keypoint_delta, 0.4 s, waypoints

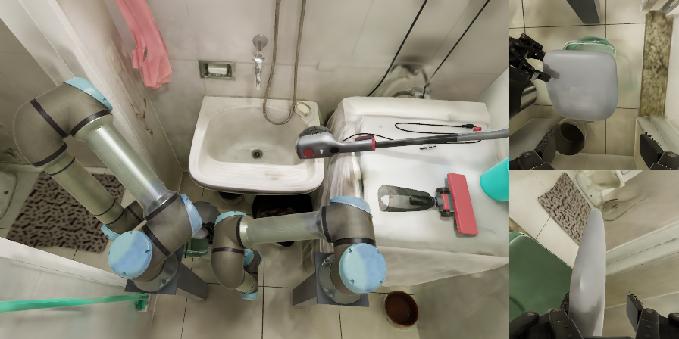R -251 1401 411, -74 42 53, -5 -81 58, 60. L -391 1183 478, 12 99 11, -99 11 7, 88. Camera 1857, 1 88 48, 100 -1 0

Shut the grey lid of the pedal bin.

R491564471525528489482518476 L500500500499500500499500500
